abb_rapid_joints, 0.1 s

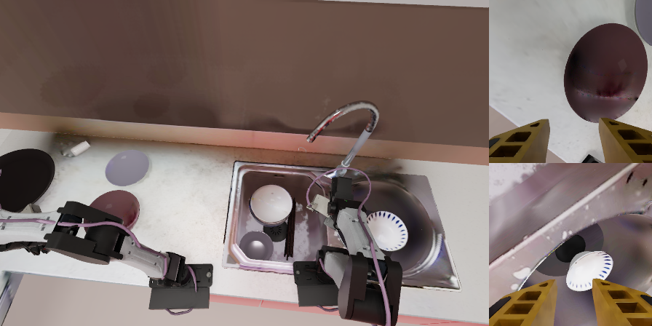R joints -10 57 23 -37 16 -69, 178 -309 248, 26 -32 -91, 78 -49 40, 29. L joints 84 107 96 -81 24 35, 102 559 370, 40 -9 -91, 69 -63 36, 40. Camera -169 27 1145, 54 -1 -84, -2 -100 -1
T_ROB_R: MoveAbsJ [-10.1,57.3,23.3,-37.1,15.7,-69.4], vmax, fine, tool0;
T_ROB_R: g_MoveTo 29.3;
T_ROB_L: MoveAbsJ [84.0,107.2,95.9,-81.5,23.6,34.8], vmax, fine, tool0;
T_ROB_L: g_MoveTo 40.3;

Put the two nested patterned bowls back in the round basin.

T_ROB_R: MoveAbsJ [-1.0,57.1,24.2,-41.9,13.0,-66.4], vmax, fine, tool0;
T_ROB_R: g_MoveTo 30.3;
T_ROB_L: g_MoveTo 40.2;
